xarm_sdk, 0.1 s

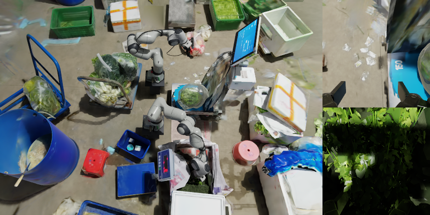R 341 -843 149, -37 -12 -92, -1 -99 13, 78. L 345 359 657, 43 2 -90, -2 -100 -3, 88. Camera 50 -1195 2413, 0 45 -89, 100 2 1
right.set_servo_cartesian([341.5, -843.4, 149.1, 172.0, 21.2, -3.7])
right.set_gripper_position(756)
left.set_servo_cartesian([344.5, 359.3, 656.5, -178.1, -25.6, -2.2])
left.set_gripper_position(850)

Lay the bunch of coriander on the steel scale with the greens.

right.set_servo_cartesian([341.3, -843.5, 149.2, 172.0, 21.3, -3.7])
right.set_gripper_position(724)
